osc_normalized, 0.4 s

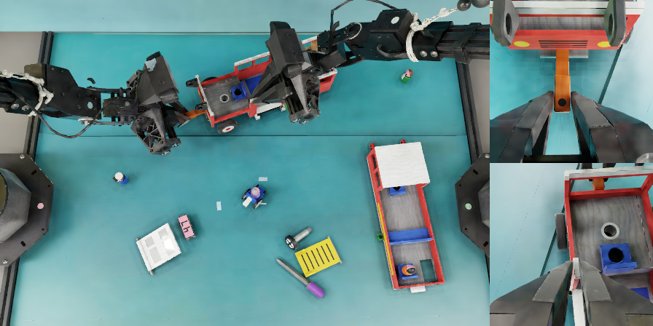R 191 -6 93, -17 76 -62, 96 27 7, 4. L 182 131 37, 24 -62 -74, -93 -37 0, 12. Camera -149 8 809, 29 1 -96, 0 -100 -1

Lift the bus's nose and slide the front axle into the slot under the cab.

[0.000, 0.000, 0.000, 0.000, 0.000, 0.000, 1.00, 0.027, -0.062, 0.024, -0.007, -0.007, 0.002, 0.73]
